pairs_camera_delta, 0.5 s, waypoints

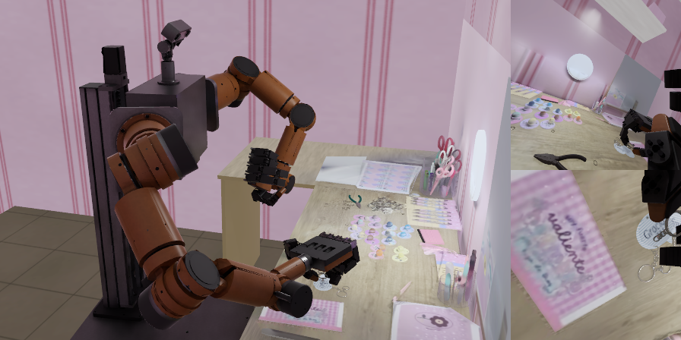R 202 311 1565, 6 86 51, -99 13 -11, 21, tips -95 -79 144, -92 -108 144, -58 -112 140, -37 -90 43, -19 -109 34. L 86 50 1726, 73 32 -60, -20 -74 -64, 25, tips -97 81 143, -87 103 145, -62 117 141, -37 91 42, -18 109 34. Base. Camera 856, 0 -94 -34

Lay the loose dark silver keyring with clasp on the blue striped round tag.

R: position x=+0 y=+5 z=+2 grip=-1 thumb thumb_x=+0 thumb_y=+0 thumb_z=+0 index index_x=+0 index_y=+0 index_z=+0 middle middle_x=+0 middle_y=+0 middle_z=+0 ring ring_x=+0 ring_y=+0 ring_z=+0 little little_x=+0 little_y=+0 little_z=+0 | L: rotation rx=+0.0 ry=+0.0 rz=-0.1 grip=-1 thumb thumb_x=+0 thumb_y=+0 thumb_z=+0 index index_x=+0 index_y=+0 index_z=+0 middle middle_x=-1 middle_y=+1 middle_z=+0 ring ring_x=+0 ring_y=+0 ring_z=+0 little little_x=+0 little_y=+0 little_z=+0 | base forward=+0 left=+0 turn_left=+0.0
